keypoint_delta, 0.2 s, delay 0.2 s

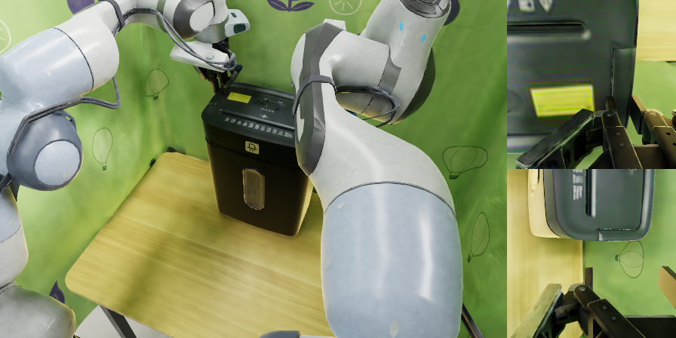R 186 485 653, -7 85 51, 32 -47 82, 66. L -90 595 868, 5 99 11, -92 0 39, 20. Camera 1001, 0 72 69, 100 0 0

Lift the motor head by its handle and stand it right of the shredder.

R490499511502498503499502496 L491489476535491528498491543
